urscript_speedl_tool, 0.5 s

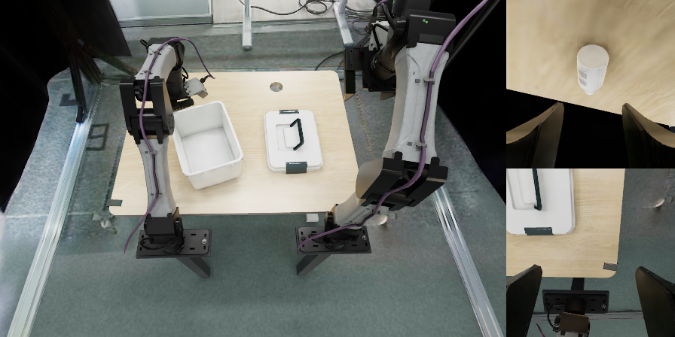R 272 531 485, -2 88 47, 100 1 2, 87. L -300 768 629, -18 98 -3, 42 5 -90, 55. Camera 838, 0 88 47, 100 0 0

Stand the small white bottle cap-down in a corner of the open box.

speedl(in_tool([0.000, 0.000, 0.000, 0.00, 0.00, 0.00]), a=5) # right
rq_move(0) # right
speedl(in_tool([-0.001, 0.000, -0.001, -0.01, 0.01, -0.01]), a=5) # left
rq_move(93) # left
